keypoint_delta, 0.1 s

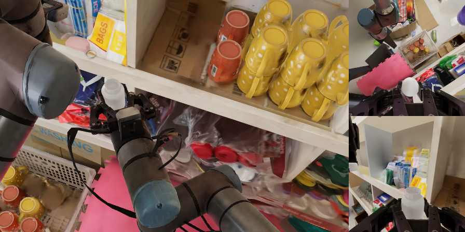R -75 732 445, -33 28 90, 94 0 35, 50. L -198 643 405, 0 100 0, -61 0 79, 37. Camera 854, 7 88 47, 100 -8 0

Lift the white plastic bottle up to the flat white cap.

R482501495525500507450500483 L500500500523500471477500529
